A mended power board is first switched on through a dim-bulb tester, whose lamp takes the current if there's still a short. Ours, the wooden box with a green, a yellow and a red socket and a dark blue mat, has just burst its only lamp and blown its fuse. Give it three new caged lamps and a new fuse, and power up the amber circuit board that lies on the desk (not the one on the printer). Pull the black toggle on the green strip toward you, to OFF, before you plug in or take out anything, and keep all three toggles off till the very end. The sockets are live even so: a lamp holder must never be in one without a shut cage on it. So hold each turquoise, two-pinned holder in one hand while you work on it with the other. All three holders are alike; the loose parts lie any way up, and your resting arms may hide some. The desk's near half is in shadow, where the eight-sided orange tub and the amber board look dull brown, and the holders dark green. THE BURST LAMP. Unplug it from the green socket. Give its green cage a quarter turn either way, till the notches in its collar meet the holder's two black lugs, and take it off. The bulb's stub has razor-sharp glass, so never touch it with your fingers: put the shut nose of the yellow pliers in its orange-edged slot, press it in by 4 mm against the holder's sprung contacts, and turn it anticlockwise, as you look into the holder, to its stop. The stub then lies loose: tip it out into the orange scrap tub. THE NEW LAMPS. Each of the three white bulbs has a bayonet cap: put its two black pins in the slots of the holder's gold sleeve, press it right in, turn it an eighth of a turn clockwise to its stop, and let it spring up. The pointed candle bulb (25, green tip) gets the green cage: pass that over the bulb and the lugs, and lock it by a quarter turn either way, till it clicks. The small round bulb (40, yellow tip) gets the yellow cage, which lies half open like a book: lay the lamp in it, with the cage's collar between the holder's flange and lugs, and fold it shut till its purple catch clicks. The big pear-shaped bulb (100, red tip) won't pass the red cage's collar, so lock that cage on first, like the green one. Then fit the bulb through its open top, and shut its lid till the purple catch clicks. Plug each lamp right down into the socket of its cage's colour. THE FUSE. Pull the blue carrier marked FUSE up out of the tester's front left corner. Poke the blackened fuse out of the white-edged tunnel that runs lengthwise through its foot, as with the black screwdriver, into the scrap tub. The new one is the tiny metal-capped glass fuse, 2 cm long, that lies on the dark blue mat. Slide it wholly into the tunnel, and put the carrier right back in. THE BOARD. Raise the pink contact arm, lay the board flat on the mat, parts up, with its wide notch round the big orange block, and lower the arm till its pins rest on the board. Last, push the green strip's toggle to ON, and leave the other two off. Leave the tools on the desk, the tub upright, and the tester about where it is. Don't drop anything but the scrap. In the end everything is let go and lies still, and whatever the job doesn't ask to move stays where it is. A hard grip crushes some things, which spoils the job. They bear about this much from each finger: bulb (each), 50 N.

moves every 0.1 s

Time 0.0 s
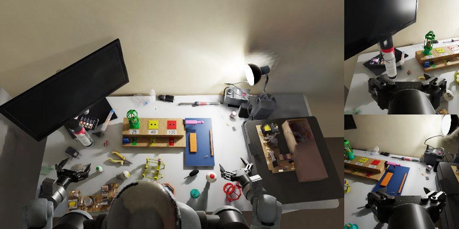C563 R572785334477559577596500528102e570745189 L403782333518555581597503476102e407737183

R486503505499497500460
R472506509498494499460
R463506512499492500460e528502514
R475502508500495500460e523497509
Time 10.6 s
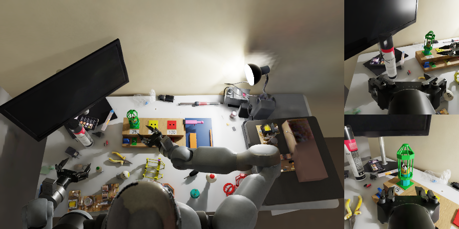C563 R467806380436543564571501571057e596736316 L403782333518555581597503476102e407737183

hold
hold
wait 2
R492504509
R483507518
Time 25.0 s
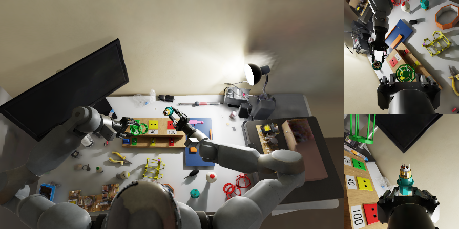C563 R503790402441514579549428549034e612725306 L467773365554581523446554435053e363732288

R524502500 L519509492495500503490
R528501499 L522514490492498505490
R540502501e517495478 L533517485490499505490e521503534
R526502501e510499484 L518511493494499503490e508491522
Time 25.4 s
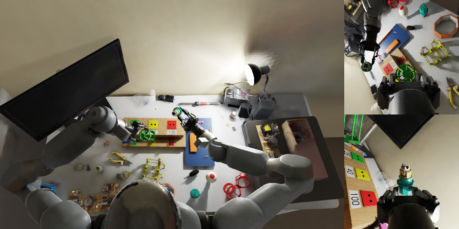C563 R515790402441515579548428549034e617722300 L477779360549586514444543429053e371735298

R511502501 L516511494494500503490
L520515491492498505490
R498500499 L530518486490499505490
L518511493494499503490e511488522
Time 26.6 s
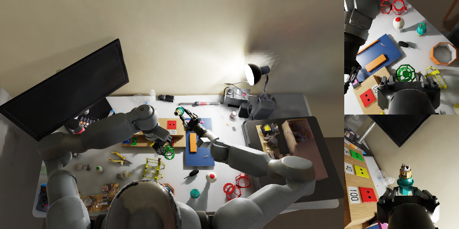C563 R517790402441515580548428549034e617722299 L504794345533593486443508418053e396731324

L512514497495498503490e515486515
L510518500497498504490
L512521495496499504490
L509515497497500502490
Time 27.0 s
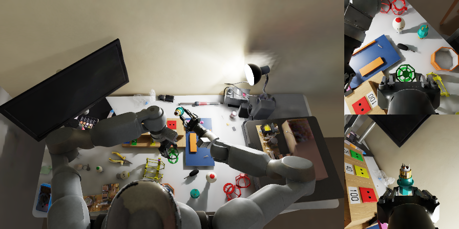C563 R517790402441515580548428549034e617722299 L509800344530594482444502417053e402728329

L503514500e505490507
L500513501e501486506
L496512503
L497509503
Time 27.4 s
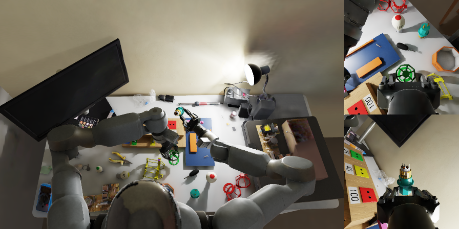C563 R517790402441515580548428549034e617722299 L510805343529594481444501417053e403726330

L498508502
L498509502e501492504
L499509501e501490504
L497507503
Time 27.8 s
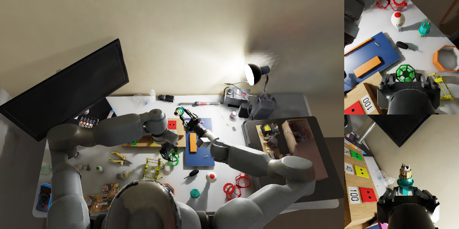C563 R517790402441515580548428549034e617722299 L510808343529594481444501417053e403724331

L499505503
L499503502
L500502501
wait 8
L500503500
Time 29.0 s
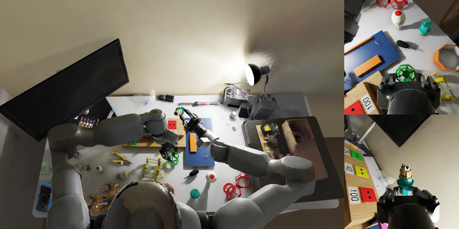C563 R517790402441515580548428549034e617722299 L509809344529594481444501417053e404724331

L500506500
L499505500
L499504500
L500505501500499500490e502495503
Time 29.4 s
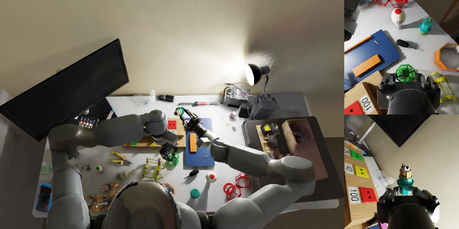C563 R517790402441515580548428549034e617722299 L510811344529594481444501417053e404725331

L500505500e502494503
L499501501500500501521
L498501501500500501521
L498501501500500501518
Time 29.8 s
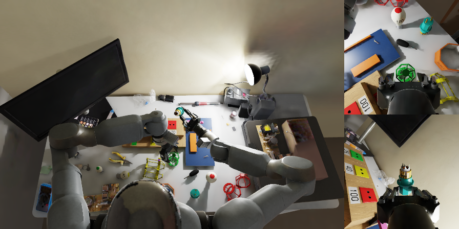C563 R517790402441515580548428549034e617722299 L510812343529594481444500417070e404723331

L499499501500500500506
hold
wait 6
L496486503
L492472506
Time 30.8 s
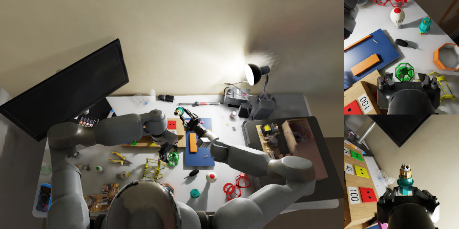C563 R517790402441515580548428549034e617722299 L508809344528594480444499417073e403722331

L489463510
L487464507
L476481504501498501500
L468497503501497502500e476484491
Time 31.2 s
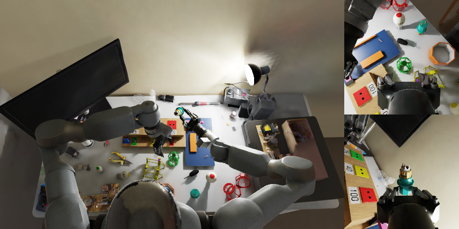C563 R517790402441515580548428549034e617722299 L500798347528594482446500416073e396715330

L465507500501497502500e475486489
L466508501501498502500
L465509498501498502500
L465510499501497502500
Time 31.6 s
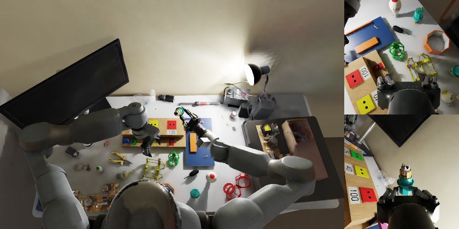C563 R517790402441515580548428549034e617722299 L486801349526595485450500414073e386711325

L479506498
L480507498500499501500
L473509499501499502500e484494488
L463512500501497503500e479493483
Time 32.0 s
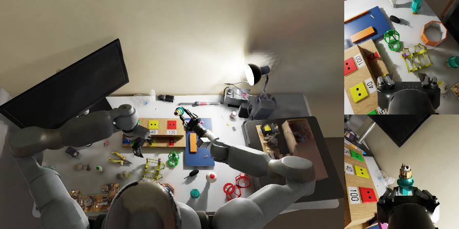C563 R517790402441515580548428549034e617722299 L475804349525596486452500412073e379710320

L478506499
L479506500501498501500
L473508500501498501500
L463511500501497502500
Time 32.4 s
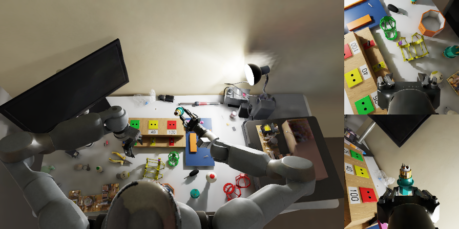C563 R517790402441515580548428549034e617722299 L464806350523597488455500411073e373708314

L479507498
L479507498500498501500
L473508499500498502500
L463512500501496503500
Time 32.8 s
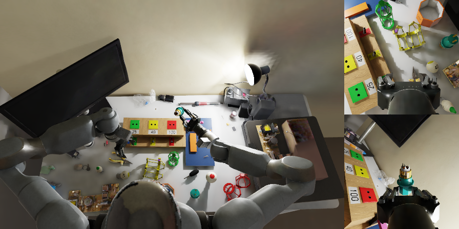C563 R517790402441515580548428549034e617722299 L453809350521597490458500409073e368707309

L479508499
L478508498
L473508499500499501500
L464511500500496503500
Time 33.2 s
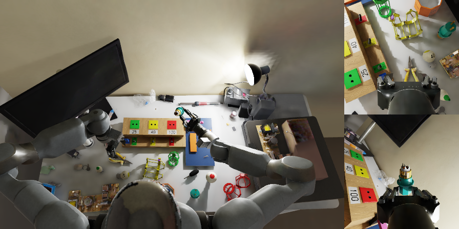C563 R517790402441515580548428549034e617722299 L442811351520598492460500408073e363706303

L478508500500497502500
L483507500
L483506500501499501500
L480507500
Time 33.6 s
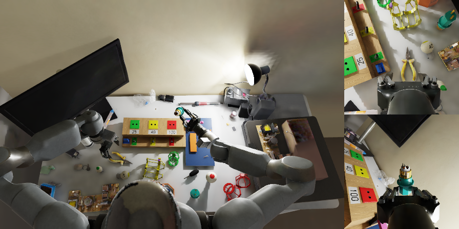C563 R517790402441515580548428549034e617722299 L435813351519598493462500407073e361706300

L486506499500499501500e495504490
L489505499e497505492
L492503500500498500500
L492502500
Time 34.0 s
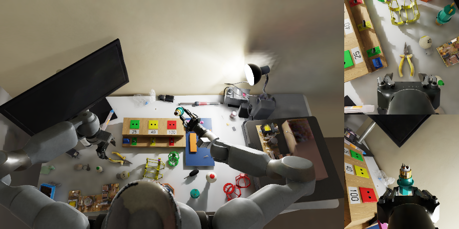C563 R517790402441515580548428549034e617722299 L430815351518598493464500407073e359707296

L493503500
L493503501
L493503501500499501500
L494503500
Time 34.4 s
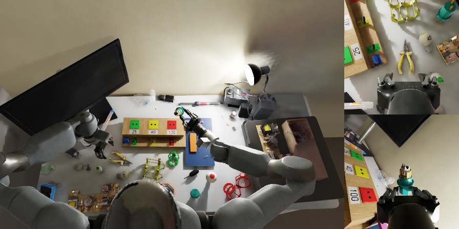C563 R517790402441515580548428549034e617722299 L428815351518598494465500406073e359707295

L497502499
L498502499
L499502499
L499502499
L499502499
